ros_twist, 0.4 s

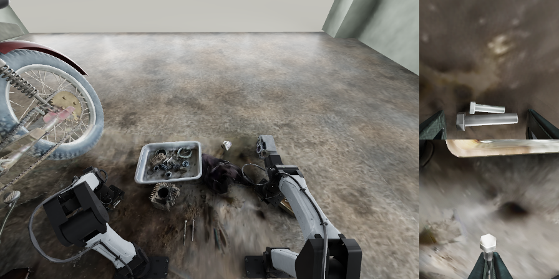R 225 -243 116, 5 6 -100, -73 -68 -8, 6. L 247 445 13, 0 0 -100, 89 -46 0, 61. Camera -46 -13 825, 66 0 -75, 0 -100 0

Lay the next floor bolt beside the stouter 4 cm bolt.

right_twist: {linear: {x: -0.048, y: 0.130, z: -0.017}, angular: {x: 0.01, y: 0.08, z: 0.53}}
right_gripper: {position: 0.000}
left_twist: {linear: {x: 0.000, y: 0.000, z: 0.000}, angular: {x: 0.01, y: -0.02, z: 0.00}}
left_gripper: {position: 0.022}
